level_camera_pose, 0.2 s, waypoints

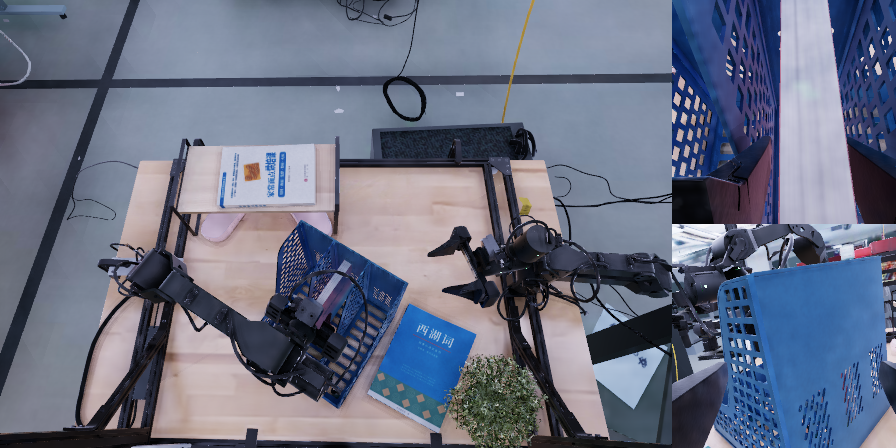R 188 824 272, -97 -9 -21, -23 19 96, 80. L -62 877 204, 39 69 61, 83 3 -56, 35. Camera 1041, -3 91 42, 100 3 0
R547706318403491479477519596080 L484719301539569561583503444035

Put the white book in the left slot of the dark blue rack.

L480710294546569556576502435070
